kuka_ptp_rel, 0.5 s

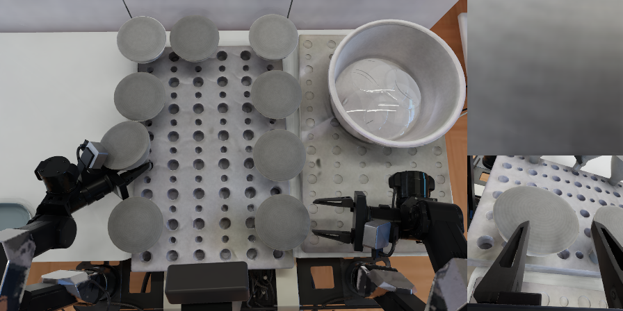R joints -7 77 -40 57 80 -114, 143 -182 168, 11 97 -21, 95 -4 29, 56. L joints -5 88 -16 -41 -43 4, 277 198 68, 53 -75 -39, -65 -66 37, 33. Camera 126 -9 868, 20 -1 -98, -2 -100 1

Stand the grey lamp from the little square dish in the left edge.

R: GRIP(56.9)
L: PTP_REL {A1 1.44, A2 2.43, A3 0.26, A4 -1.87, A5 -1.42, A6 1.51}
L: GRIP(0.0)
